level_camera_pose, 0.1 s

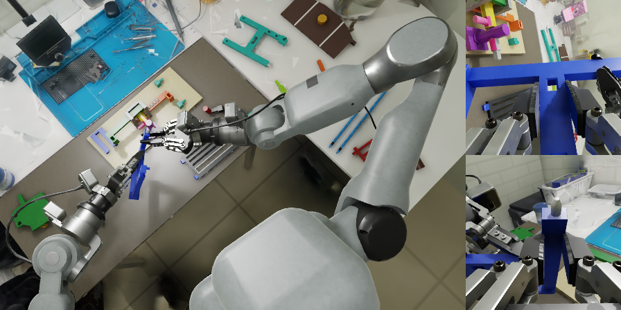R -214 851 275, -98 17 -3, 0 18 98, 18. L -232 893 241, 47 34 82, 35 -92 18, 24. Camera 1074, 0 96 26, 100 0 0
R447713319402517497500518598018 L442723310547534582535408518024

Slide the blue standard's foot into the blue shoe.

R447713319402517497500518598000 L442723310547534582535408518040
